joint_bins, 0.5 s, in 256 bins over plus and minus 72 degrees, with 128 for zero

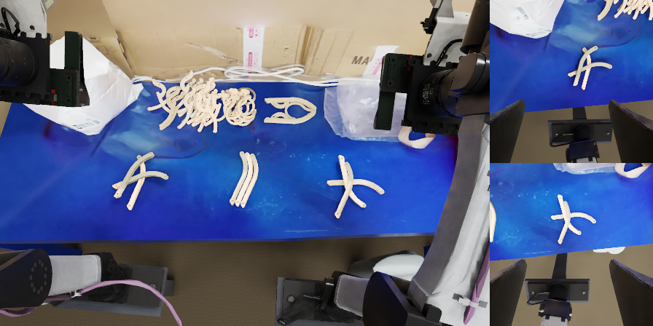R joints -11 86 111 -88 -5 -9, 275 -274 309, 45 0 -89, -1 -100 0, 87. L joints 11 85 110 -87 6 10, 275 271 312, 47 -2 -88, -2 -100 2, 87. Camera 11 -41 815, 33 2 -94, 8 -100 1

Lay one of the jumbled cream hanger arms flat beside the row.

140 111 82 154 147 148 95 128 128 128 128 128 128 255
